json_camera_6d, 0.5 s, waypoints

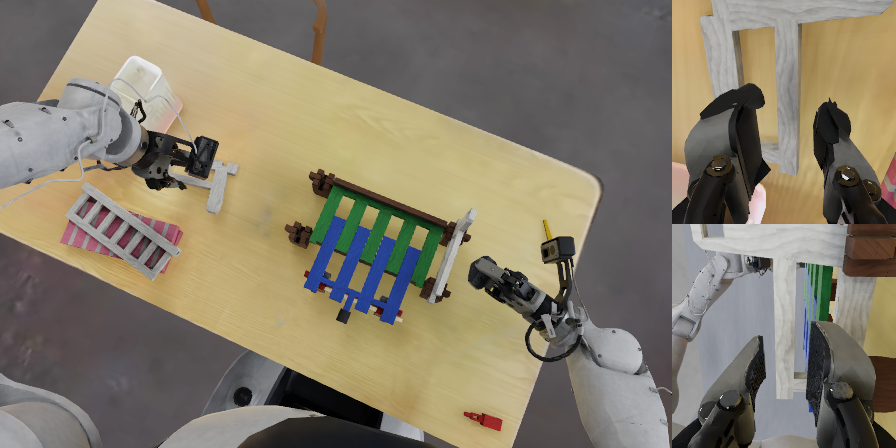R 248 72 820, -79 -59 14, 0 22 98, 24. L -296 -94 907, 27 23 93, -23 96 -17, 27. Camera 920, 0 -24 -97
{"right": {"position": [0.248, 0.072, 0.820], "rotation": [0.608, -0.775, 0.173, 0.002, 0.219, 0.976], "gripper": 0.024}, "left": {"position": [-0.296, -0.094, 0.907], "rotation": [0.934, 0.171, -0.314, -0.231, 0.959, -0.166], "gripper": 0.027}}

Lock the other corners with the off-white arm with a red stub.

{"right": {"position": [0.248, 0.072, 0.820], "rotation": [0.608, -0.775, 0.173, 0.002, 0.218, 0.976], "gripper": 0.025}, "left": {"position": [-0.286, -0.084, 0.945], "rotation": [0.934, 0.170, -0.313, -0.232, 0.958, -0.171], "gripper": 0.027}}
